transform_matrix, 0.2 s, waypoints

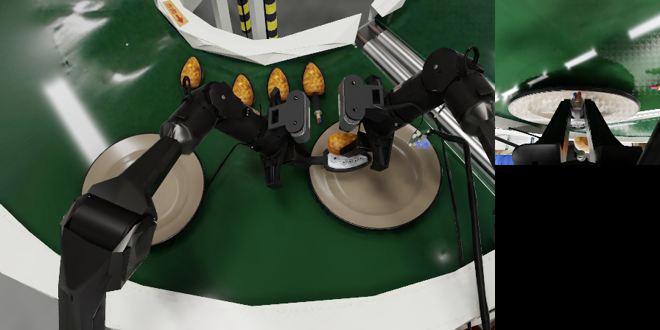R 432 -82 91, 4 57 -82, -100 2 -4, 40. L 417 -16 52, 0 -65 -76, 100 0 1, 14. Camera -12 -6 856, 46 10 -88, 4 -99 -10
right matrix: 0.001 -0.999 0.043 0.432 -0.820 0.024 0.573 -0.082 -0.573 -0.036 -0.819 0.091; gripper: 0.040
left matrix: 0.007 1.000 0.003 0.417 0.761 -0.003 -0.649 -0.016 -0.649 0.006 -0.761 0.052; gripper: 0.014

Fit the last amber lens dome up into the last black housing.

right matrix: 0.001 -1.000 0.016 0.423 -0.819 0.009 0.573 -0.079 -0.573 -0.014 -0.819 0.084; gripper: 0.027
left matrix: 0.006 1.000 0.002 0.417 0.761 -0.003 -0.648 -0.016 -0.648 0.005 -0.761 0.052; gripper: 0.000
